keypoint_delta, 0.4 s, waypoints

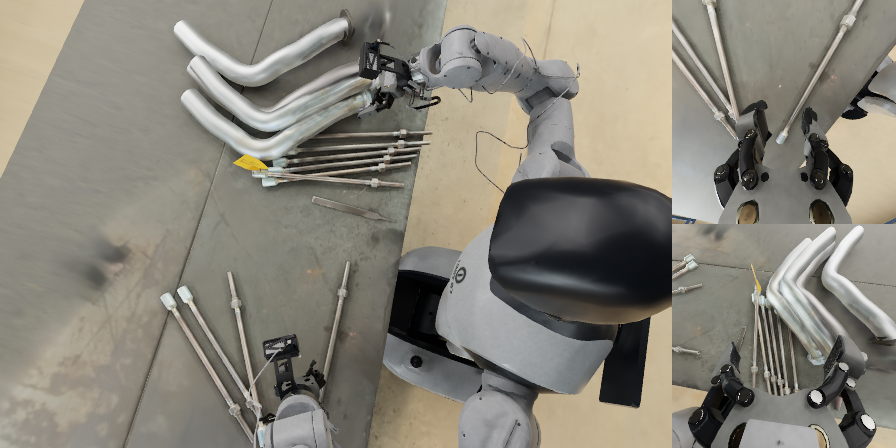R 59 812 523, -81 59 5, 6 0 100, 120. L -73 921 -107, -7 94 34, 97 -1 25, 46. Camera 1086, 1 97 24, 100 -1 0

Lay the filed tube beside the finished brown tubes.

L544555550517516403523515454
